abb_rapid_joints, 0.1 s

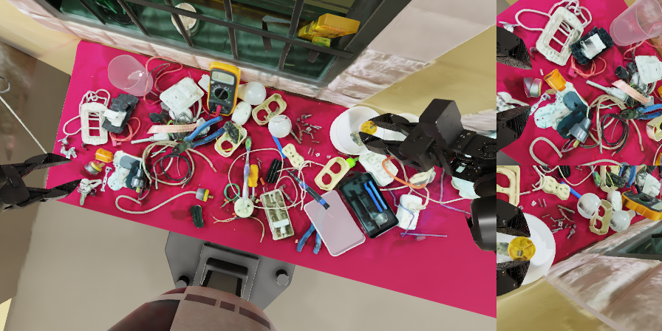R joints -28 -61 38 -106 -25 40 47, 456 -236 115, 23 52 -83, 91 -41 0, 30. L joints 76 42 45 -123 17 16 -46, 176 433 83, 35 -37 -86, -73 -68 0, 50. Camera 307 1 760, -1 2 -100, 25 -97 -2
T_ROB_R: MoveAbsJ [-27.5,-60.5,38.0,-105.9,-24.6,40.2,47.2], vmax, fine, tool0;
T_ROB_R: g_MoveTo 29.8;
T_ROB_L: MoveAbsJ [75.6,42.1,45.3,-122.8,16.7,15.9,-45.6], vmax, fine, tool0;
T_ROB_L: g_MoveTo 49.9;

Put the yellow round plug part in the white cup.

T_ROB_R: MoveAbsJ [-27.6,-60.4,38.1,-105.7,-24.5,40.1,47.3], vmax, fine, tool0;
T_ROB_R: g_MoveTo 0.0;
T_ROB_L: MoveAbsJ [75.6,42.1,45.2,-122.6,16.7,16.0,-45.6], vmax, fine, tool0;
T_ROB_L: g_MoveTo 50.3;
